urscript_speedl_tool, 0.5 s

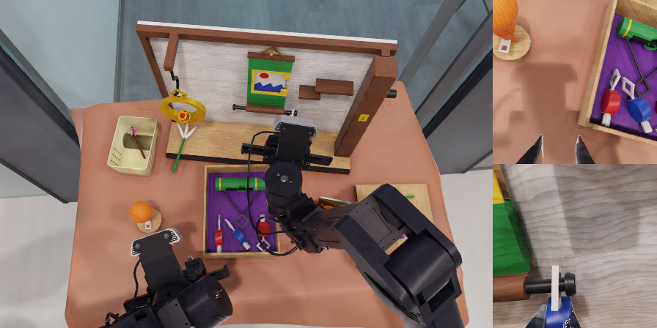R 75 724 372, 9 15 98, 98 14 -11, 14. L -114 716 96, -5 79 61, 94 -16 29, 21. Camera 813, -1 93 37, 100 1 0

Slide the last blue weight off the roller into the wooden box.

speedl(in_tool([0.001, 0.001, 0.000, 0.00, 0.00, 0.00]), a=5) # right
rq_move(255) # right
speedl(in_tool([0.000, 0.000, 0.000, 0.00, 0.00, 0.00]), a=5) # left
rq_move(194) # left
